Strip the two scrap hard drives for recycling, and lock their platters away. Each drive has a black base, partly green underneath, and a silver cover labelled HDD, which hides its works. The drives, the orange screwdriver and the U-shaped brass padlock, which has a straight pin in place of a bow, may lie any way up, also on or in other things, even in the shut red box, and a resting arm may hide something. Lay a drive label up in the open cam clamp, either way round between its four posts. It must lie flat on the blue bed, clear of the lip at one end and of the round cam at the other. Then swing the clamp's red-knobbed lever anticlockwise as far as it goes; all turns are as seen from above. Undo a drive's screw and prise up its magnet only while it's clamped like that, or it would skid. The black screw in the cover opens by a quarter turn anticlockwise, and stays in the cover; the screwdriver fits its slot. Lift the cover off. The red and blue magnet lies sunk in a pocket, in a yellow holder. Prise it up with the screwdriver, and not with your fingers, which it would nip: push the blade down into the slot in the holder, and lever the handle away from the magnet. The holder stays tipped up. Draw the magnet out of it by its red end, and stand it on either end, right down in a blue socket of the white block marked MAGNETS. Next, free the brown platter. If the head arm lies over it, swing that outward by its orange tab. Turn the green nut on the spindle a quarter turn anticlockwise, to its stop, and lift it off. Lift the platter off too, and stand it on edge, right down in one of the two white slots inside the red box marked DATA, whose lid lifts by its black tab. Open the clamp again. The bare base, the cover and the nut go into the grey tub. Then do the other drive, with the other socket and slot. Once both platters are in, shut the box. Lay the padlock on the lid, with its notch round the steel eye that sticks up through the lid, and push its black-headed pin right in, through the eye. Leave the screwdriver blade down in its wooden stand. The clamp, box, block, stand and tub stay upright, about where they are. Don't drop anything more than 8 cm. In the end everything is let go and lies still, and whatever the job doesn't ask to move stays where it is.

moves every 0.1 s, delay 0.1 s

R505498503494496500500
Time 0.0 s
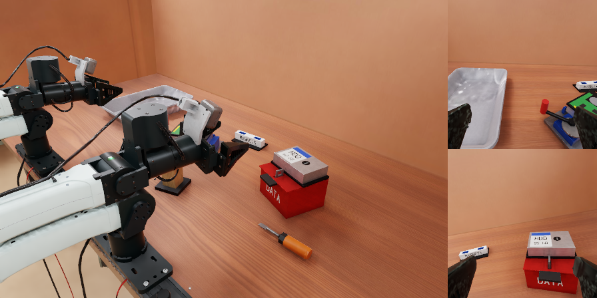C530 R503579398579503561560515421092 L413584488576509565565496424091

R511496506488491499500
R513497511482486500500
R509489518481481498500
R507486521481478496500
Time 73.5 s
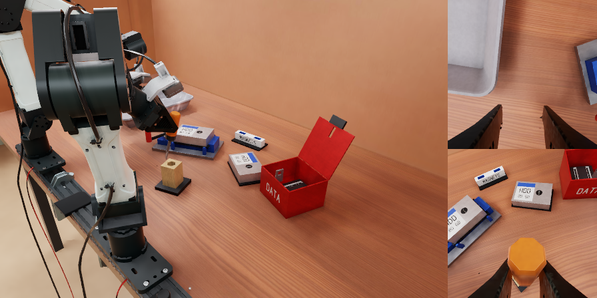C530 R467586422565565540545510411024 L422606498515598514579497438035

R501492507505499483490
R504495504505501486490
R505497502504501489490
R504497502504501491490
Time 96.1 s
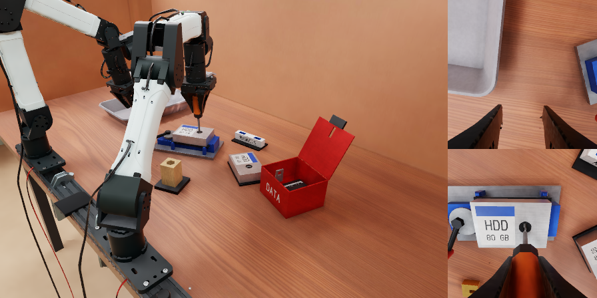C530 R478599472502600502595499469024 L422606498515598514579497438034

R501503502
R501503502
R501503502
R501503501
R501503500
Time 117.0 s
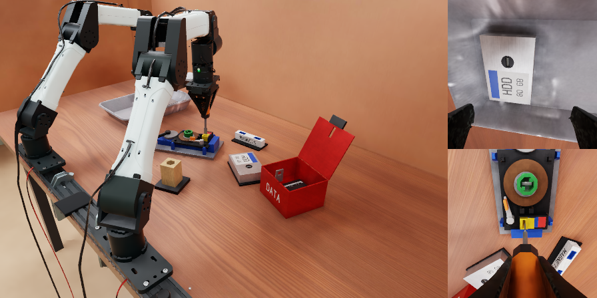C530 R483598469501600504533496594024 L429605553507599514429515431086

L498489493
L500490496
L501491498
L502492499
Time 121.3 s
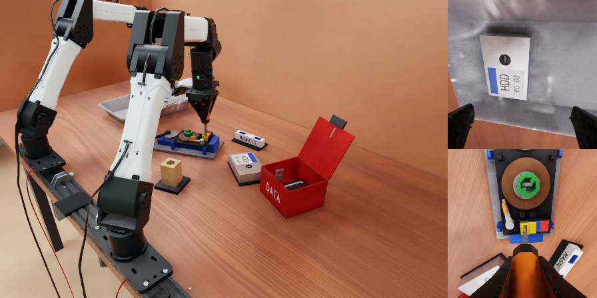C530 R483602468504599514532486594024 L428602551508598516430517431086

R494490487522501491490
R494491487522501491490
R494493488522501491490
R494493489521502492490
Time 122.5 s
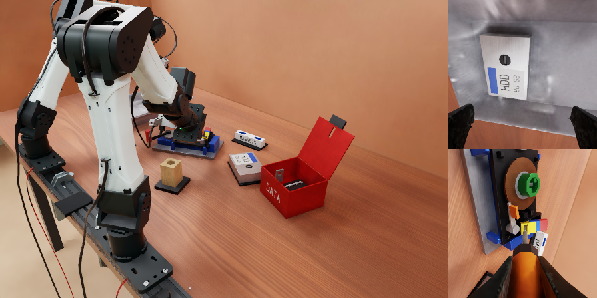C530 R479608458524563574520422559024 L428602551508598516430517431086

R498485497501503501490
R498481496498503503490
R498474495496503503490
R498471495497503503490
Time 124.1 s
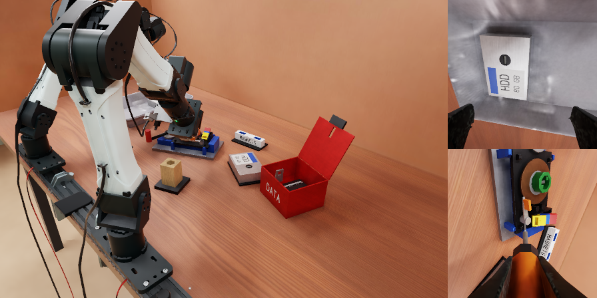C530 R477604452521574563525433570024 L428602551508598516430517431086

R501483507505501498490
R502488506504500499490
R502492504
R501497502
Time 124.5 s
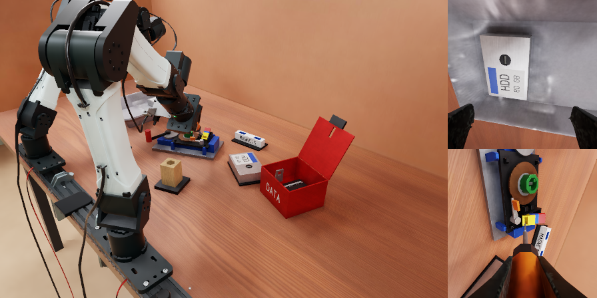C530 R477600453522572566524430568024 L428602551508598516430517431086

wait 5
R500495500501500499490
R500490500502500499490
R497482493496500501490
R493477487489499503490
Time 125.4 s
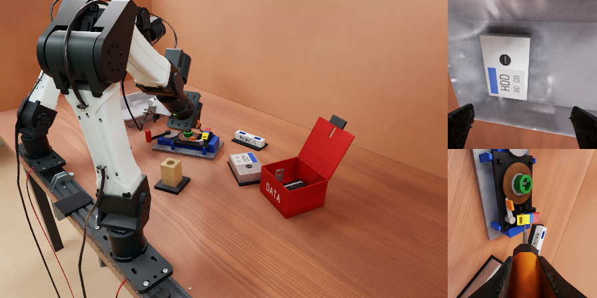C530 R477598452522573565525431568024 L428602551508598516430517431086

R489480481485499504490
R486484478483498505490
R482492474480498506490
R481494473479498507490
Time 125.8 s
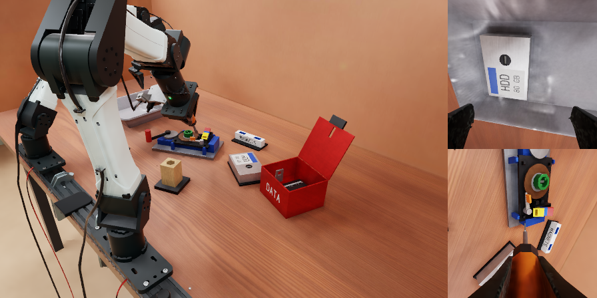C530 R474592443517587547527450582024 L428602551508598516430517431086

R480495475479498507490
R480500475478498508490
R485505485484499506490
R486506486486499506490
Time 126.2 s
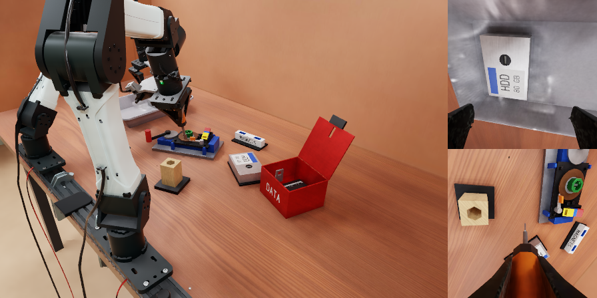C530 R469587434511596526528472592024 L428602551508598516430517431086

R485506483484499506490
R484506482483499507490
R487506490488499506490
R489511493492499505490
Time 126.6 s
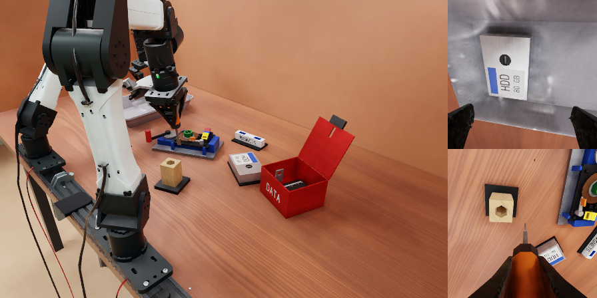C530 R466587429508599514528484595024 L428602551508598516430517431086

R490515493492499505490
R490518491491499504490
R490520490491499504490
R490521489491499504490
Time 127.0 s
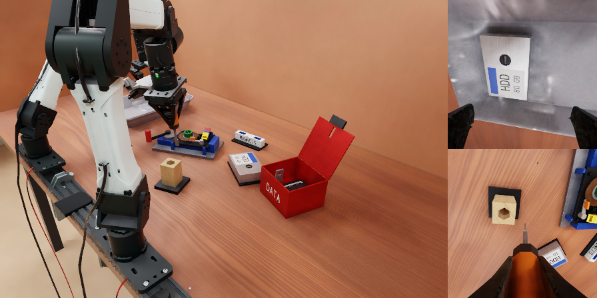C530 R466587430507599513528485595024 L428602551508598516430517431086

R490523486489499505490
R490525484488499505490
R490524485489499505490
R491521486490499504490
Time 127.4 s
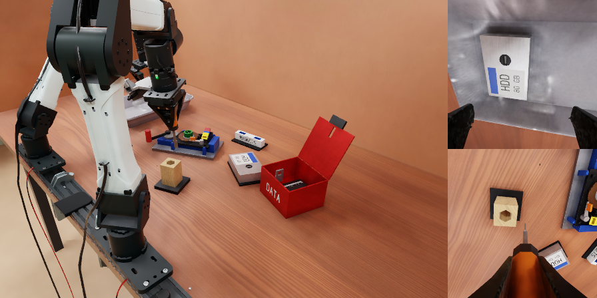C530 R465588429506599512528487595024 L428602551508598516430517431086

R491519487491499504490
R492519487491499504490
R492519487491499504490
R492519487491499504490
R493515490493499503490
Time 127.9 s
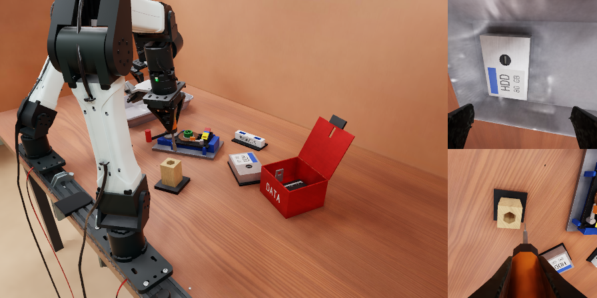C530 R464591428505600507528492596024 L428602551508598516430517431086

R496508494496500502490
R498503497
R499502499
hold
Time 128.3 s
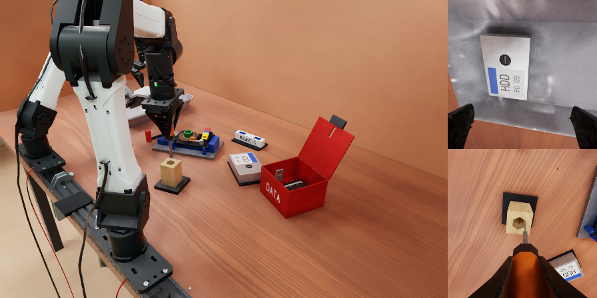C530 R463593426503600504528495596024 L428602551508598516430517431086

hold
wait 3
R499500499
R499501497
R499501497
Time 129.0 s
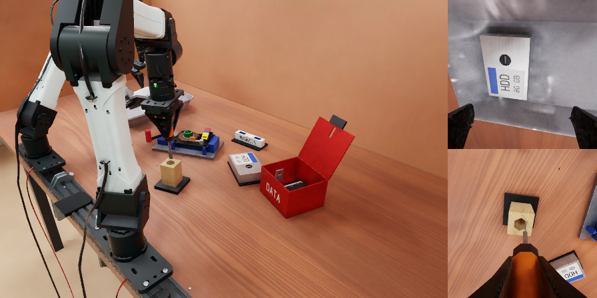C530 R463594425502600503528497596024 L428602551508598516430517431086

hold
R500497500
R500496501
R500496501
R501496501
R501497501
R501497501
R501497500
R501497500
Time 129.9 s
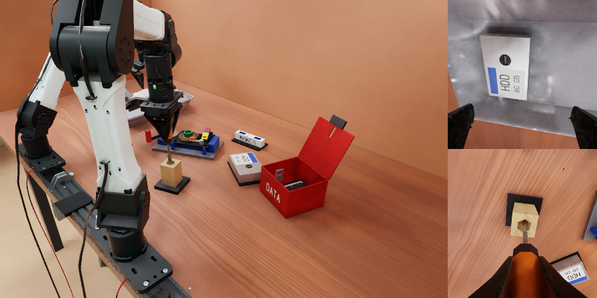C530 R462594425502600503528497596024 L428602551508598516430517431086

hold
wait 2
R500507500496500500490
R500514500493500500490
R502522500492500501490
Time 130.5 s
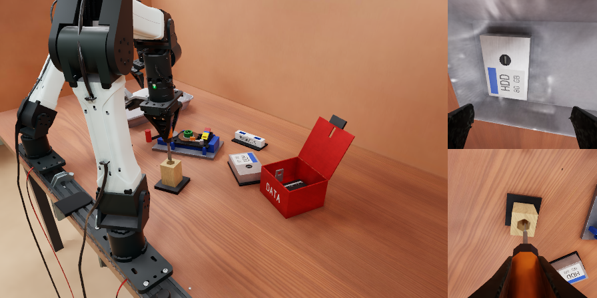C530 R462594425502600502528497596024 L428602551508598516430517431086

R503528500492500501490
R503529499495500501490
R502528499498499501490
R501524498499499502490
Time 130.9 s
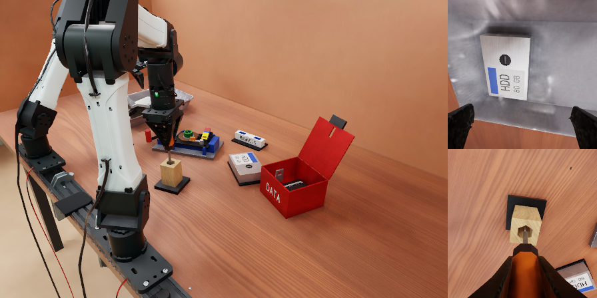C530 R462601426502600499528500596024 L428602551508598516430517431086

R501521497
R501515497499499502490
R502514497
R502514497
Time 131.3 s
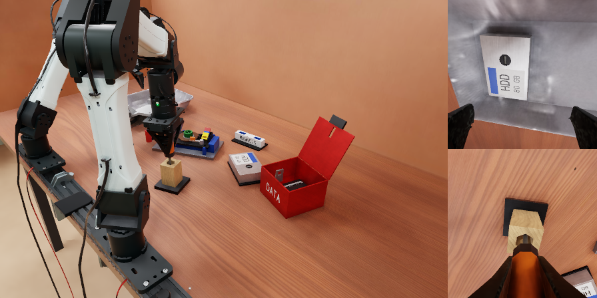C530 R462606425501600500527499596024 L428602551508598516430517431086

R502514498
R501514498
R501514498
R501512497
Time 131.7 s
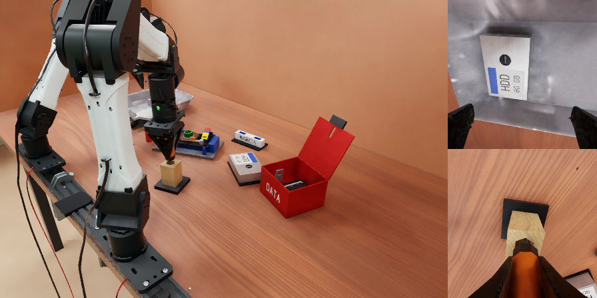C530 R463608426502600502527498596024 L428602551508598516430517431086

R501510497497500502490
R501509498497500502490
R501509498497500502490
R501509498
R501509498
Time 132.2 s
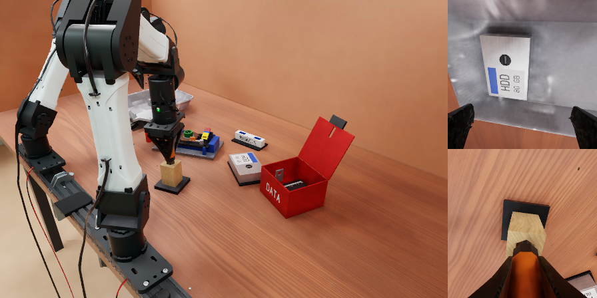C530 R463609425501600500527499596024 L428602551508598516430517431086

R501507498
R500504499
hold
hold
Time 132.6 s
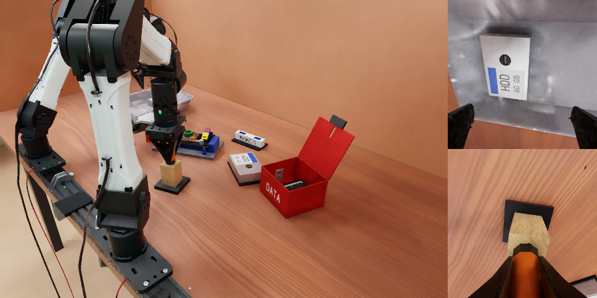C530 R463610425500600499527501596024 L428602551508598516430517431086

hold
hold
R500500500500500500532
R500500500500500500532
R501500500500500499524
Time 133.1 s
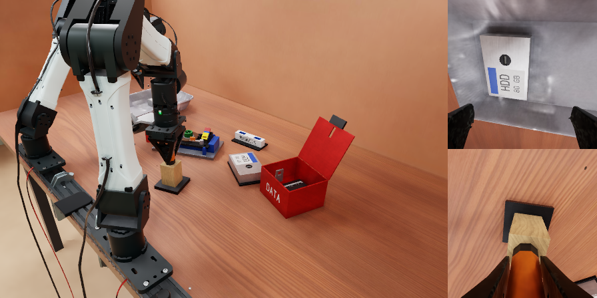C530 R463610425500600499527501596054 L428602551508598516430517431086

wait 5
R501490502504500499500
R501481504509500498500
R502460506509500498500
R502441508508500499500
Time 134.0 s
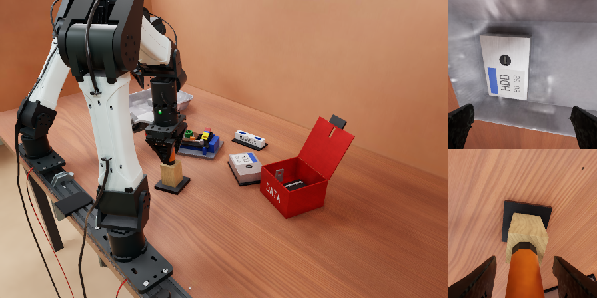C530 R462605424500600501527499596054 L428602551508598516430517431086

R503435511504501499500
R504436515503502499500
R507451520504510500500
R511467528505517500500
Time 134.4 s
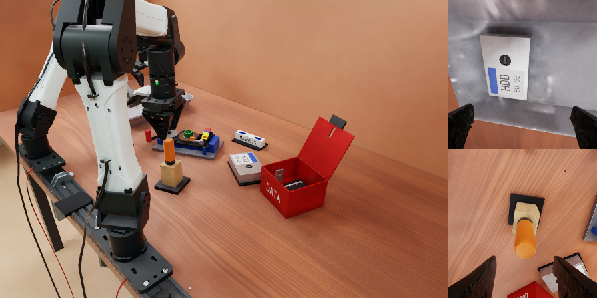C530 R463589427500600501528499596054 L428602551508598516430517431086

R513480530504524501500
R512484530504527502500
R512486530505528502483
R511487529505529502483
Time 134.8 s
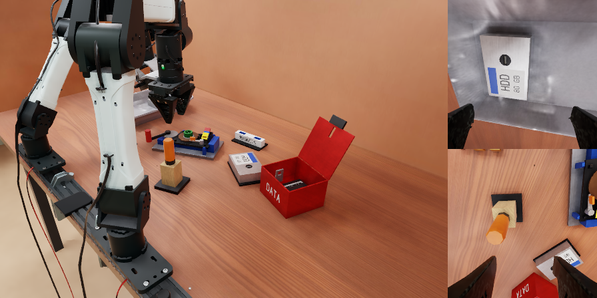C530 R468585436500600503549497587046 L428602551508598516430517431086

R510489529504529503491
R510490529504530503500
R510490529505530503500
R510490529505530503500
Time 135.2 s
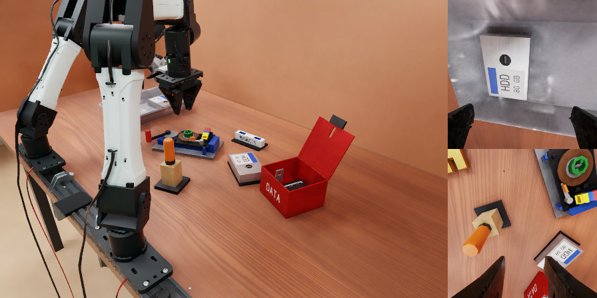C530 R472585446501600506573496568038 L428602551508598516430517431086

R511490529505530504500
R511491530505530504500
R511491529505530504500
R510491529505530503500
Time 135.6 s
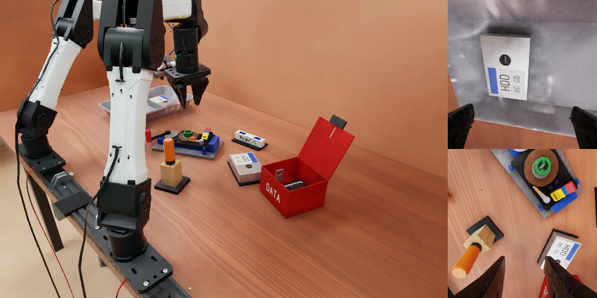C530 R475585453501600508587496548038 L428602551508598516430517431086

R510491529505530503500
R511492529505530503500
R512494529505530503500
R512495528505530503500
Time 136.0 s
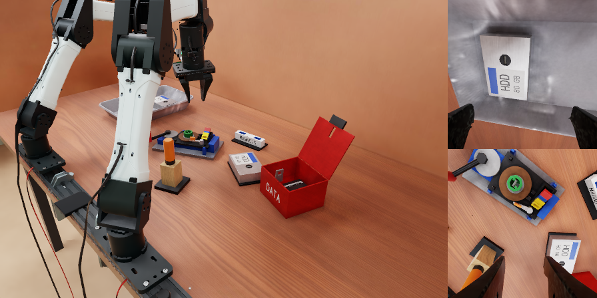C530 R479585462501599510597496523038 L428602551508598516430517431086

R512497528506530503500
R513498528506530503500
R513502527506530502500
R513506528507530502500
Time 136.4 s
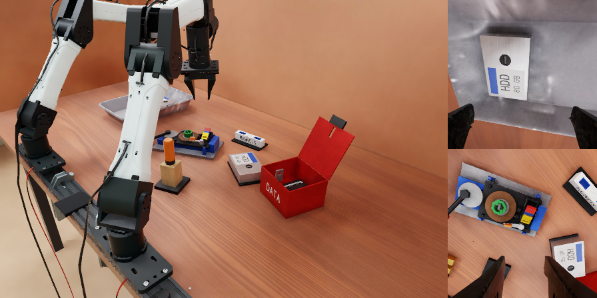C530 R482587470502599513600499496038 L428602551508598516430517431086

R511518521504525502500
R509525515502520501500
R507529508499515501500
R505530502496512502500
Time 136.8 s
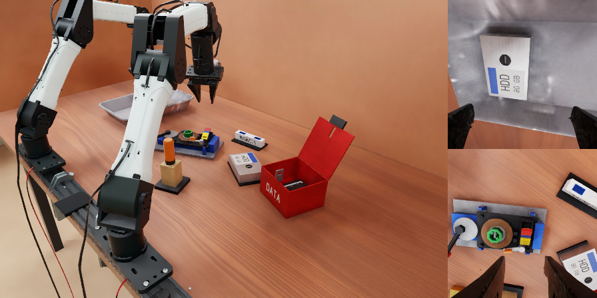C530 R484595477503599516597501475038 L428602551508598516430517431086

R504529500496508501500
R504524499497506500500
R503519498498504500500
R503515499498503499500
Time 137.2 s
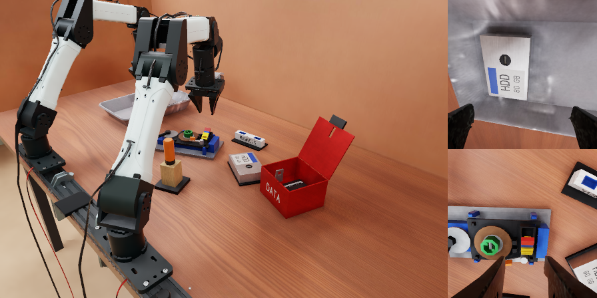C530 R484602477502599514596502471038 L428602551508598516430517431086

R503512499498503499500
R503510499
R503512499
R503513499
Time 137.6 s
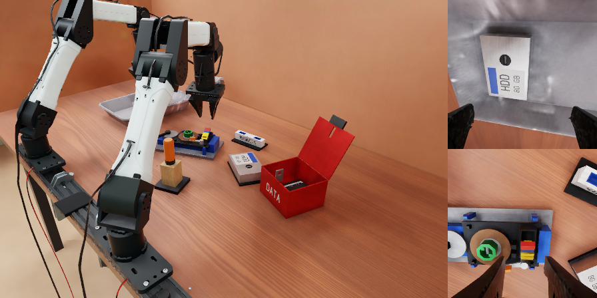C530 R484605477502599513596502471038 L428602551508598516430517431086

R503511499
R503508499
R503505499
R503502499
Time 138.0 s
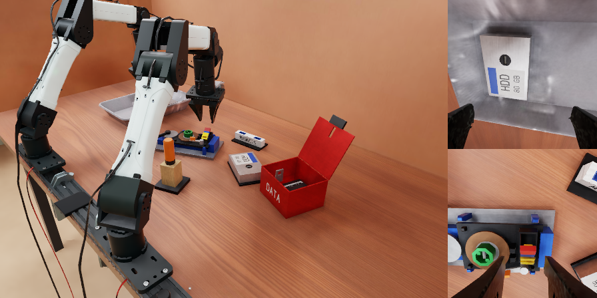C530 R484608477502599512596502470038 L428602551508598516430517431086

R503502500
R503502500
R503502500
R503502500
R502502500
hold
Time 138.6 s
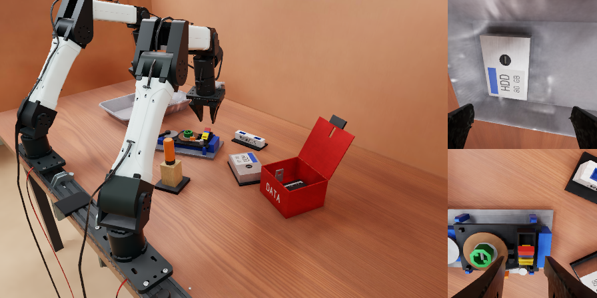C530 R485608477503599512595501469037 L428602551508598516430517431086

hold
hold
hold
R499506499498499501500
R497511499497498501500
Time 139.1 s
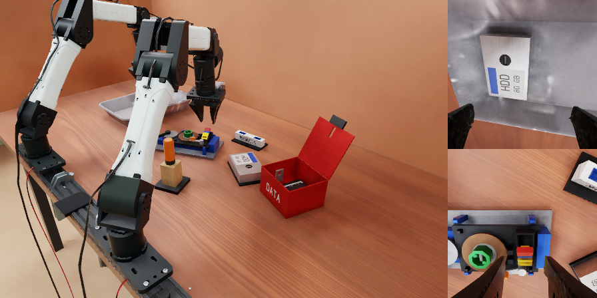C530 R485608477503599512595500469037 L428602551508598516430517431086

R497514499497498501500
R497509500
R497506500
R497507500499498500500
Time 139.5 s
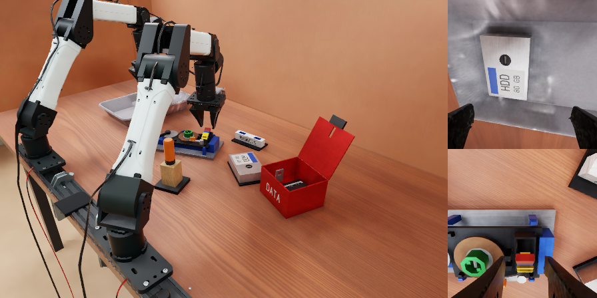C530 R485613476503600509595500469037 L428602551508598516430517431086

R496508499
R496508499498498501500
R496508499498498501500
R496505499
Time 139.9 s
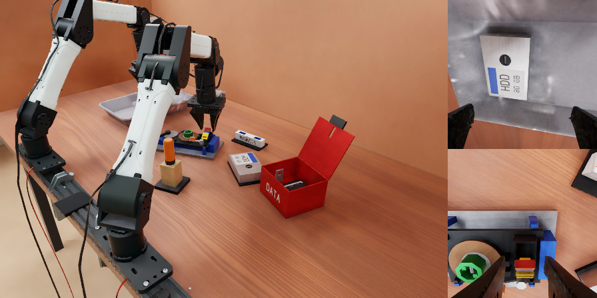C530 R485615476502600507595500469037 L428602551508598516430517431086

R497502500
R497499500
R497499500
R497499500
R497499500
R497499500
R497499500
R497499500
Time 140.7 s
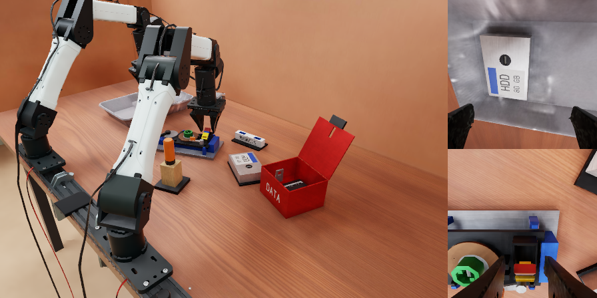C530 R485616476502600507595500469037 L428602551508598516430517431086

hold
hold
R500499500500500500463
R500499500500500500463
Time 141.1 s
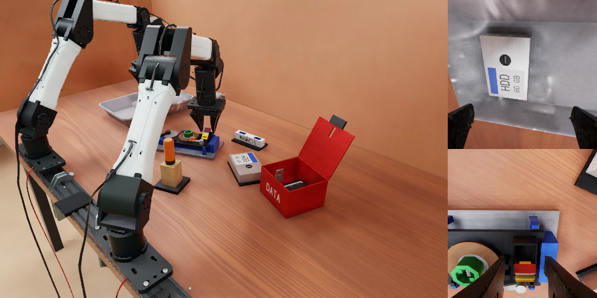C530 R485616476502600507595500470017 L428602551508598516430517431086

R500499500500500500485
R500499500500500500484
R500499500500500500484
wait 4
R506485511502501499490
R511472521504501498490
R523466529513504495490
